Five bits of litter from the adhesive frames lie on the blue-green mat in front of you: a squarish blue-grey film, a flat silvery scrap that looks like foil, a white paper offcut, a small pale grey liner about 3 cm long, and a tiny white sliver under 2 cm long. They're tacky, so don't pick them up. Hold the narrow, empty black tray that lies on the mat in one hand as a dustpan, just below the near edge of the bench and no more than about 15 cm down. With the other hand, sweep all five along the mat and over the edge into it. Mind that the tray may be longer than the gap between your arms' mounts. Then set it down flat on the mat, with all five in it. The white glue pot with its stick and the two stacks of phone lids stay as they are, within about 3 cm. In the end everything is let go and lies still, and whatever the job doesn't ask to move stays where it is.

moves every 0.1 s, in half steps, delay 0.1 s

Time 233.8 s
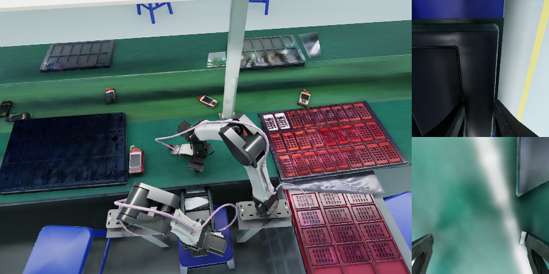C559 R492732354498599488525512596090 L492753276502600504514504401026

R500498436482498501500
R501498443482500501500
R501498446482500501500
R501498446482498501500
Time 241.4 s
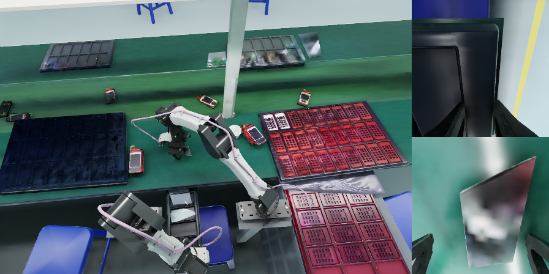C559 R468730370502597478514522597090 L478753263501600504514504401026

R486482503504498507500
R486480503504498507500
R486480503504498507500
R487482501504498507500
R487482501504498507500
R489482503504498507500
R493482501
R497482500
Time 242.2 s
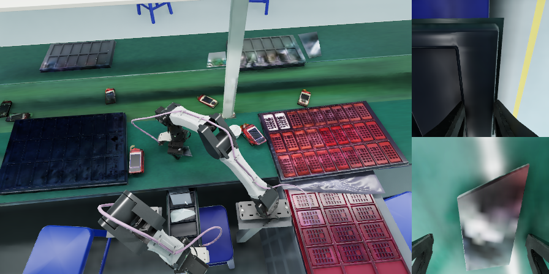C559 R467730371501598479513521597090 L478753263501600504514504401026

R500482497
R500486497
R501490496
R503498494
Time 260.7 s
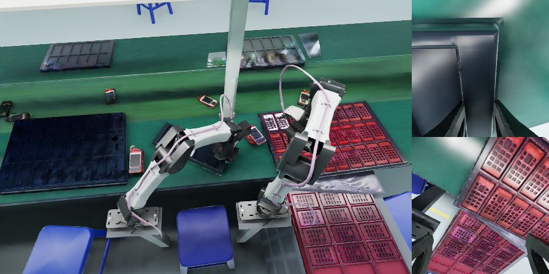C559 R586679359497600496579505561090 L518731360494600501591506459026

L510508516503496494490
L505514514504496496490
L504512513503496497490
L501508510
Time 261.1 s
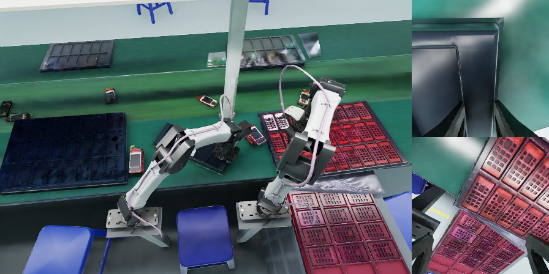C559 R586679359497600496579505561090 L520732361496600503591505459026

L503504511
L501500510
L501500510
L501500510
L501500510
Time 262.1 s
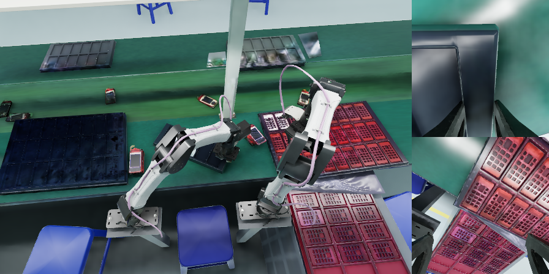C559 R586679359497600496579505561090 L520733362497600503592504461026

hold
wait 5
L501500499500500500520
L501502499500500500520
L501502499500500500518
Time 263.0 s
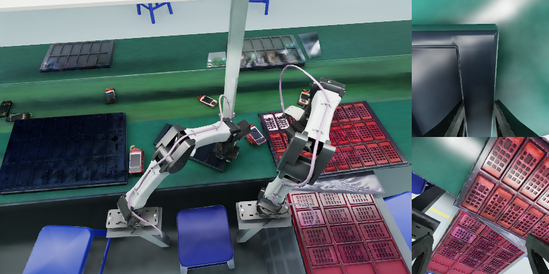C559 R586679359497600496579505561090 L519733363497600504592505461035

L501502496
L503474494497500497505
L501446496497500497505
L476444510497500500509
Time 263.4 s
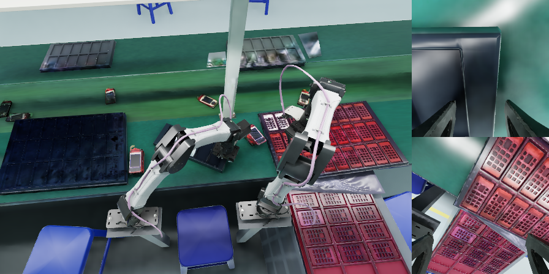C559 R586679359497600496579505561090 L519732364496600505592506461048

L447450523499500501507
L442462520
L432466527499502501507
L432468530501506501507
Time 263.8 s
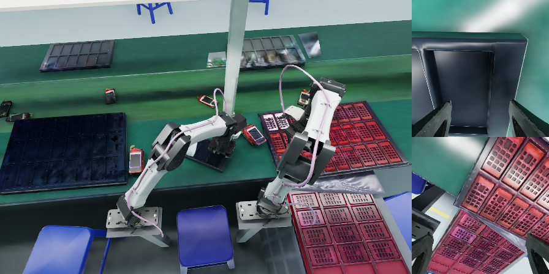C559 R586679359497600496579505561090 L515729367495600504593507464055

L437472524501508501500
L432472533503506500507
L430472537503506500507
L437472533504508499500
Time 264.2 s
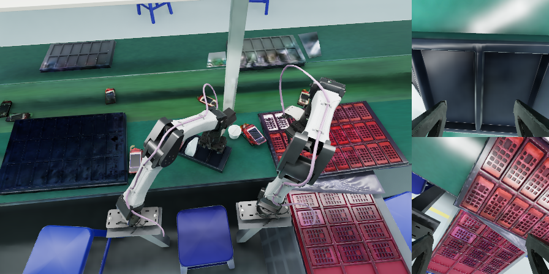C559 R586679359497600496579505561090 L504727373491600504593509464064

L436472537504508499507
L434474539504508499507
L443474536506508497500
L439474537506508497507
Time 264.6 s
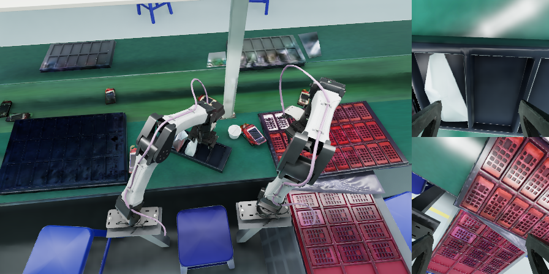C559 R586679359497600496579505561090 L491726380489599504593512465074

L434474539506508497507
L441474534506508497500
L437474536506508500507
L440476536506508500507
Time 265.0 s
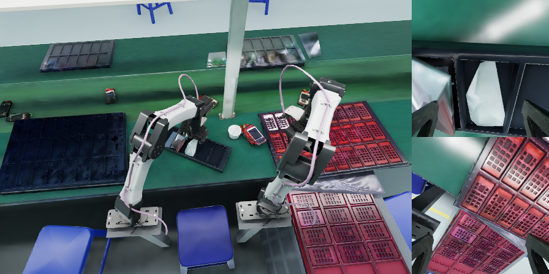C559 R586679359497600496579505561090 L482726386487599504593513465080

L443476533506508500500
L463476522506508497500
L471482519506508497500
L479488515506508497500
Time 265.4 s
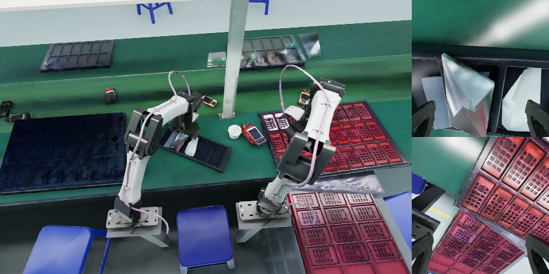C559 R586679359497600496579505561090 L472726391485599505592516465086

L479492515504508496500
L480492511504506496500
L487498507503504497500
L496502501503504497500
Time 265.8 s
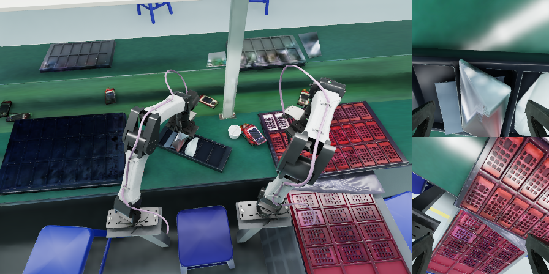C559 R586679359497600496579505561090 L468726394485599507592517463086

L503506497501504496500
L501512496501504496500
L503514494
L503516497
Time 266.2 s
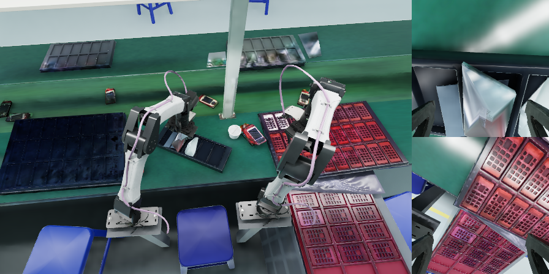C559 R586679359497600496579505561090 L467728394485599507591517463086

L503512497
L503508497
L503506494
L502504493
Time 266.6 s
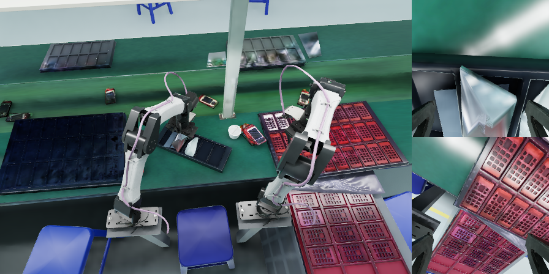C559 R586679359497600496579505561090 L468729395485599508592517464086

L502504493
L502502493
L503498497
L504496499
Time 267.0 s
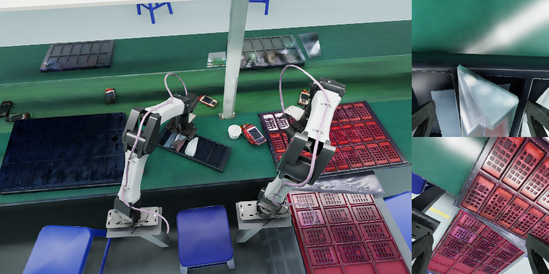C559 R586679359497600496579505561090 L467730394485599508591517462086

L504494501
L503494500
L503494500
L501494501
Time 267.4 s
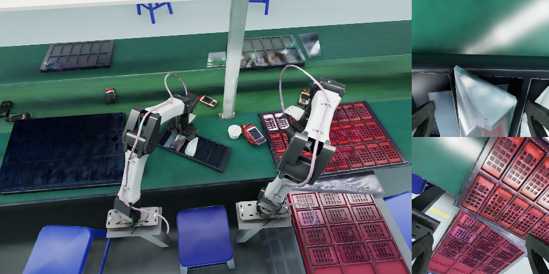C559 R586679359497600496579505561090 L468730394486599508591516462086

L501494501
L500494500
L499494501
L500494500
L501496501
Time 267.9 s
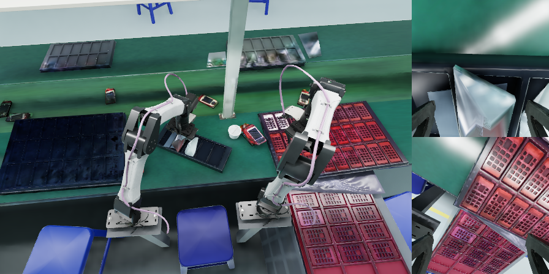C559 R586679359497600496579505561090 L468730394486599508591516462086

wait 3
L491502506
L481504510
L473504515
L470504518
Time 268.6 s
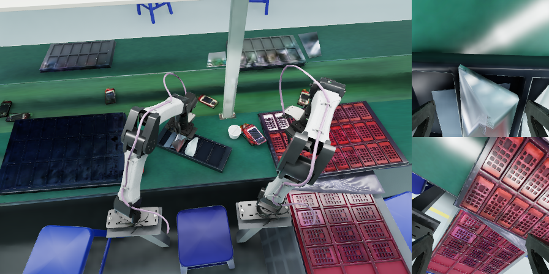C559 R586679359497600496579505561090 L467729394486599508591516462086

L471504519
L473504521
L474504522
L476504526
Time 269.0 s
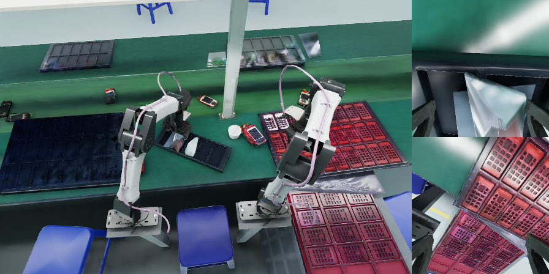C559 R586679359497600496579505561090 L462729396486599507592516463086

L477504528
L480506528
L484510518
L489514511
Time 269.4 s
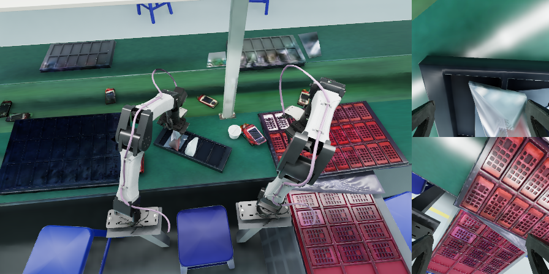C559 R586679359497600496579505561090 L457727401487599510592516464087

L496492501494504503500
L503468497494504503500
L506438486493502498500
L508418473490502496500
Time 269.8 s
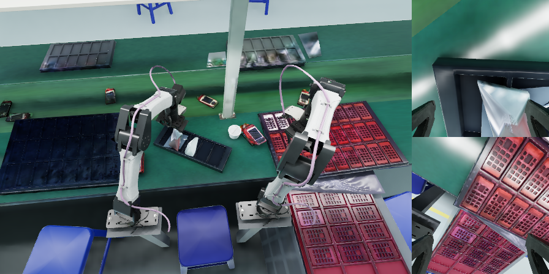C559 R586679359497600496579505561090 L456724402487599510592516463087

L511400459489502491500
L512384455490502487500
L515382449489502486500
L515384447486502486500
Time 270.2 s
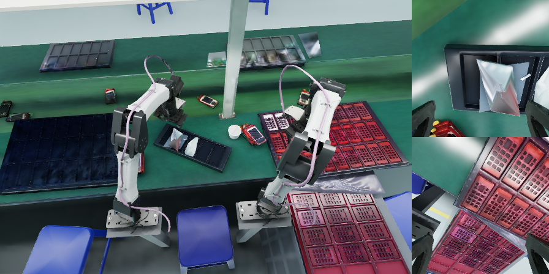C559 R586679359497600496579505561090 L458709399492599509592511463087

L511426456485502490500
L505464465486502494500
L502496470487502498500
L500504480490502501500
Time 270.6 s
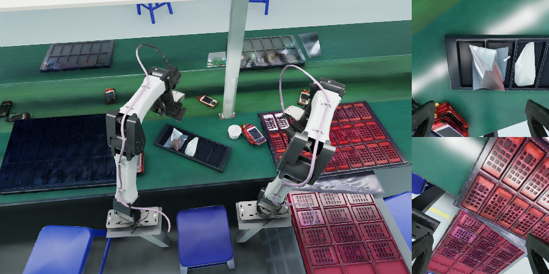C559 R586679359497600496579505561090 L459697395497600507593505463087

L502504487493502501500
L502504490494502500500
L502504493
L503502497
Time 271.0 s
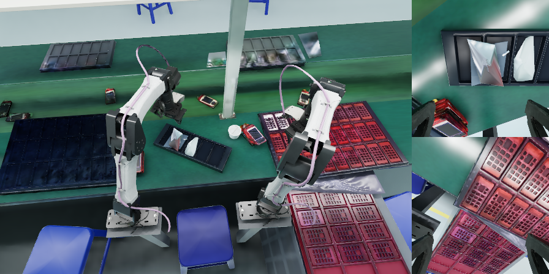C559 R586679359497600496579505561090 L459697393497600504593504462087

hold
hold
hold
hold
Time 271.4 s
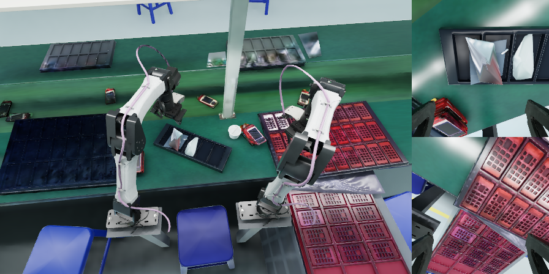C559 R586679359497600496579505561090 L459697393497600503592504462087

hold
hold
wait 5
L500504500
L500504500
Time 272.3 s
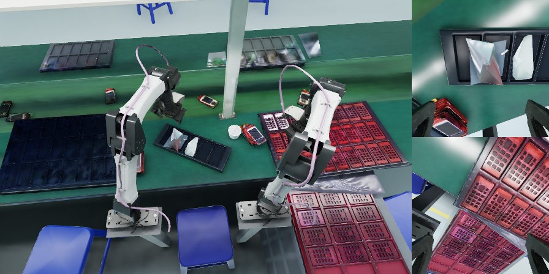C559 R586679359497600496579505561090 L459696393497600504592504462087

L500504500
L500504500
L500504500
hold
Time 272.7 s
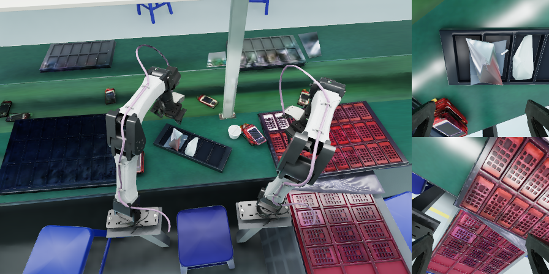C559 R586679359497600496579505561090 L459696393497600504592504462087

hold
hold
hold
hold
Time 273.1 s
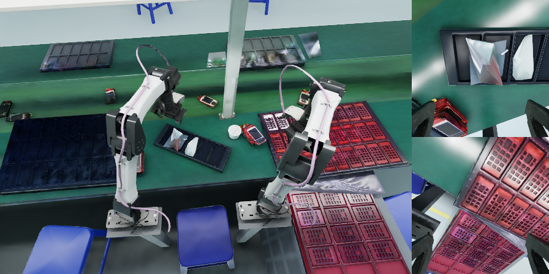C559 R586679359497600496579505561090 L459697393497600504592504462087

done
